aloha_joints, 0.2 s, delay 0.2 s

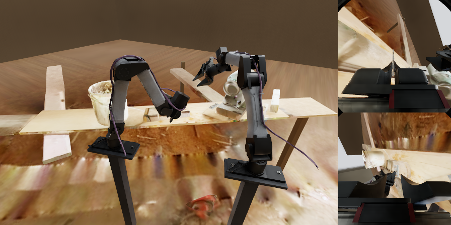R joints 19 128 119 -44 -47 27, 445 -13 182, 15 83 -54, 24 -56 -79, 44. L joints -56 104 38 34 -72 -83, 330 84 80, 94 31 -16, 32 -54 78, 5. Camera -561 -95 586, 82 21 -53, 24 -97 0
[-0.984, 1.820, 0.662, 0.590, -1.264, -1.455, 0.06, 0.334, 2.236, 2.082, -0.763, -0.817, 0.468, 0.51]

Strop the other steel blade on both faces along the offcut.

[-0.983, 1.813, 0.661, 0.593, -1.244, -1.442, 0.00, 0.343, 2.237, 2.073, -0.747, -0.803, 0.472, 0.51]
